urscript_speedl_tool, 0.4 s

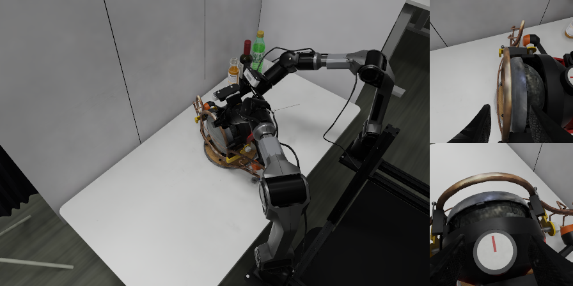R 91 823 823, -74 60 -31, -37 3 93, 61. L 33 778 715, -34 76 55, 84 -1 54, 37. Camera 1054, 0 79 62, 100 0 0

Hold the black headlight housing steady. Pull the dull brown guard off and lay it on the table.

speedl(in_tool([-0.003, 0.004, 0.003, 0.21, -0.01, -0.17]), a=5) # right
rq_move(96) # right
speedl(in_tool([-0.002, 0.001, 0.036, 0.00, 0.01, 0.02]), a=5) # left
rq_move(157) # left
